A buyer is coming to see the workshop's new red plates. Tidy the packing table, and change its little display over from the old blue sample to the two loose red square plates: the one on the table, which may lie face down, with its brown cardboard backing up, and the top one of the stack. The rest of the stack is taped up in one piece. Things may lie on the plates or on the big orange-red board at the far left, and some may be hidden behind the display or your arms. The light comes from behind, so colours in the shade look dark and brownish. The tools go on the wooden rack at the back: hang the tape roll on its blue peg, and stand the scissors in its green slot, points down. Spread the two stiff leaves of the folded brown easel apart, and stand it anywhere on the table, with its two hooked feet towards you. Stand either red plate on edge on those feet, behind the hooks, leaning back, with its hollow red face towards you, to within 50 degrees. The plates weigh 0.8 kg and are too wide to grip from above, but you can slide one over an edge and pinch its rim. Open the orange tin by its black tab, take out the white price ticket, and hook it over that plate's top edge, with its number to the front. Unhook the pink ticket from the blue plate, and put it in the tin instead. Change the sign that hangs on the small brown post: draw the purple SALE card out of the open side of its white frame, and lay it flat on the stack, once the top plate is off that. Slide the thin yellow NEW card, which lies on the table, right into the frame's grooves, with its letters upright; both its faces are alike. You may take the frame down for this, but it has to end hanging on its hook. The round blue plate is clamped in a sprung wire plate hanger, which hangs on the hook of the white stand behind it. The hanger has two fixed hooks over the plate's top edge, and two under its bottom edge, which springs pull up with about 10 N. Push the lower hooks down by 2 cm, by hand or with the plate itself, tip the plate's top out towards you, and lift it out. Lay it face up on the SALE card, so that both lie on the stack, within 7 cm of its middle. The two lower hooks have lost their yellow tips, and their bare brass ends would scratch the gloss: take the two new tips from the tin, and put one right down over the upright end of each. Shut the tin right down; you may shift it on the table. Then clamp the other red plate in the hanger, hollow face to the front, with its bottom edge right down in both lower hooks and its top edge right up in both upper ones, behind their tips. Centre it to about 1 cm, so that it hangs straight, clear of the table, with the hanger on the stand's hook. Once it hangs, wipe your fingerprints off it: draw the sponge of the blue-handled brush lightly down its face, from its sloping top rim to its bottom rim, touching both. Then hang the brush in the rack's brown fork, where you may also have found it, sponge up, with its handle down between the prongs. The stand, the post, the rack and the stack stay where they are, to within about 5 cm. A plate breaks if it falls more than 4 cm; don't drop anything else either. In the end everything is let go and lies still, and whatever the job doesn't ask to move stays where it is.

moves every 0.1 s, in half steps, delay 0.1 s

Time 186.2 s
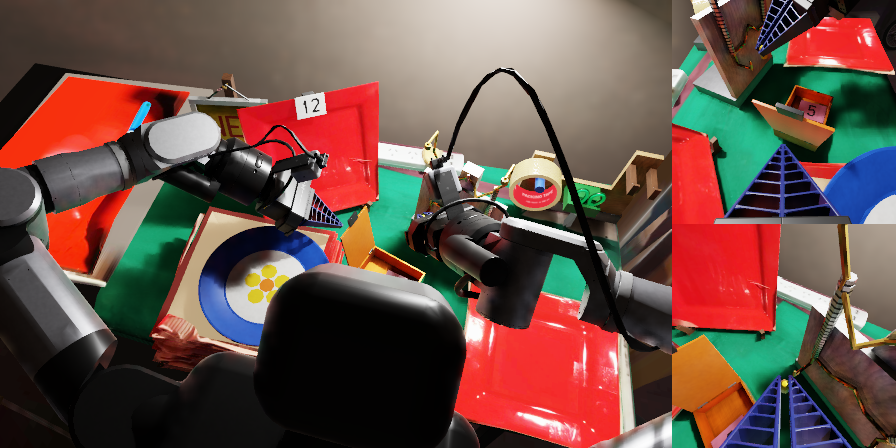C555 R538680378476559577595497532010e607626288 L504684374583554486484500401000e401627339

R501498506502508500492
R504500509502512500492
R502500510502514500492
R504500509502514500492
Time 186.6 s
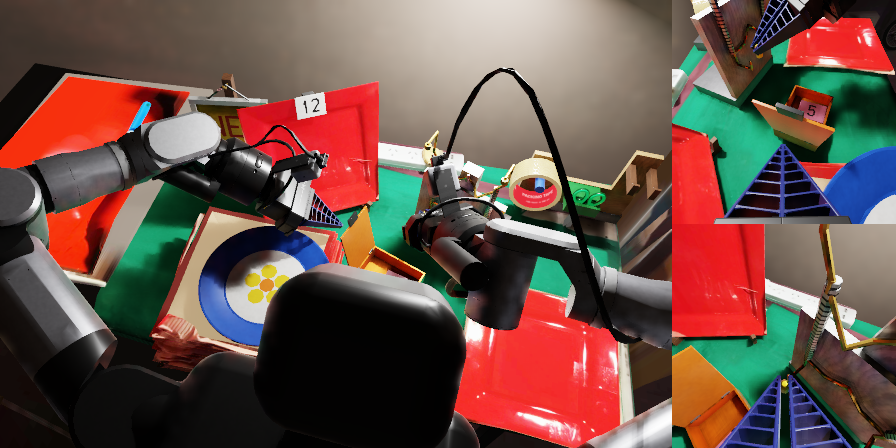C555 R539680379483558579597496524010e606627292 L504684374583554486484500401000e401627339

R504502509502512500492e489514523
R504502507500508500492e493514516
hold
hold
